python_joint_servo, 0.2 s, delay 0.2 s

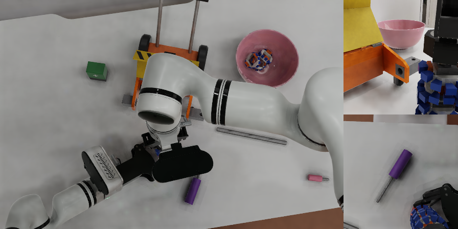R joints 86 106 -142 -59 80 79 -114, 317 -3 131, 0 0 -100, -9 100 0, 42. L joints -25 -113 158 30 -8 45 -28, 312 5 15, 37 -82 -44, -91 -41 0, 44. Camera 152 9 975, 25 -4 -97, -15 -99 0
right.servo_j([1.497, 1.853, -2.473, -1.031, 1.393, 1.383, -1.992])
right.gripper.move(0.042)
left.servo_j([-0.442, -1.965, 2.753, 0.523, -0.132, 0.782, -0.482])
left.gripper.move(0.044)

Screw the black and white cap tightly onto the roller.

right.servo_j([1.485, 1.876, -2.486, -1.008, 1.378, 1.361, -1.998])
right.gripper.move(0.000)
left.servo_j([-0.442, -1.965, 2.753, 0.523, -0.132, 0.784, -0.482])
left.gripper.move(0.000)
